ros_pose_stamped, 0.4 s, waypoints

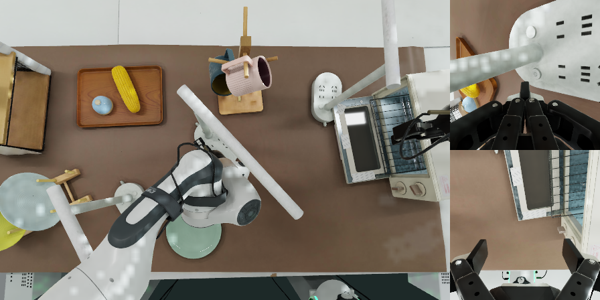R 534 -440 304, -15 0 -99, -2 -100 0, 88. L 563 75 59, 54 40 -74, -61 -41 -67, 0. Camera 456 -6 864, 11 0 -99, -1 -100 0
right_pose: {position: {x: 0.5341, y: -0.4403, z: 0.3044}, orientation: {x: 0.997, y: -0.008, z: -0.073, w: 0.001}}
right_gripper: {position: 0.0876}
left_pose: {position: {x: 0.5632, y: 0.0754, z: 0.0592}, orientation: {x: -0.826, y: 0.433, z: -0.157, w: 0.325}}
left_gripper: {position: 0.0002}

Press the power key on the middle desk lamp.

left_pose: {position: {x: 0.5690, y: 0.0685, z: 0.0523}, orientation: {x: -0.825, y: 0.430, z: -0.170, w: 0.326}}
left_gripper: {position: 0.0000}
